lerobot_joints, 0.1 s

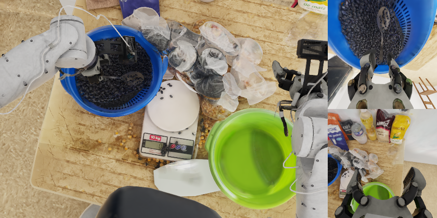R joints -53 -65 80 -113 -64 11 81, 552 -238 304, 79 13 -60, 16 -99 0, 120. L joints 14 -43 -10 -84 20 -33 -69, 463 244 125, 5 -15 -99, -93 -36 0, 29. Camera 185 -7 1277, 19 5 -98, 25 -97 0
{"right_j1.pos": -53.3, "right_j2.pos": -64.6, "right_j3.pos": 79.5, "right_j4.pos": -112.5, "right_j5.pos": -63.8, "right_j6.pos": 11.4, "right_j7.pos": 80.9, "right_grip.pos": 100, "left_j1.pos": 14.3, "left_j2.pos": -42.8, "left_j3.pos": -9.8, "left_j4.pos": -83.6, "left_j5.pos": 19.9, "left_j6.pos": -33.0, "left_j7.pos": -69.1, "left_grip.pos": 24}

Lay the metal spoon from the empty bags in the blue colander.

{"right_j1.pos": -53.3, "right_j2.pos": -64.6, "right_j3.pos": 79.5, "right_j4.pos": -112.5, "right_j5.pos": -63.8, "right_j6.pos": 11.4, "right_j7.pos": 80.9, "right_grip.pos": 100, "left_j1.pos": 15.2, "left_j2.pos": -26.9, "left_j3.pos": -14.3, "left_j4.pos": -94.4, "left_j5.pos": 15.4, "left_j6.pos": -33.3, "left_j7.pos": -62.3, "left_grip.pos": 25}
